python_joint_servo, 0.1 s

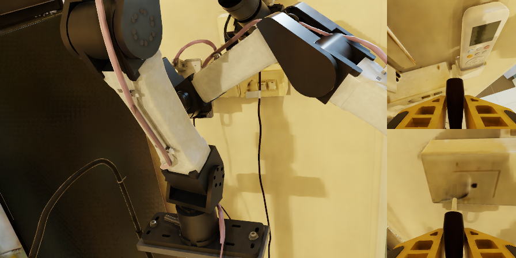R joints 70 147 117 -6 60 32, 343 317 1365, 95 9 -29, 9 -100 -1, 15. L joints -12 69 60 -29 3 2, 356 129 1496, 75 -20 -63, -26 -96 0, 15. Camera -403 -8 1687, 81 39 -44, 34 -92 -18
right.servo_j([1.219, 2.566, 2.050, -0.096, 1.045, 0.558])
right.gripper.move(0.015)
left.servo_j([-0.204, 1.213, 1.047, -0.514, 0.053, 0.042])
left.gripper.move(0.015)

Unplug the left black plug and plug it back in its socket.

right.servo_j([1.195, 2.591, 2.113, -0.114, 1.068, 0.535])
right.gripper.move(0.000)
left.gripper.move(0.000)
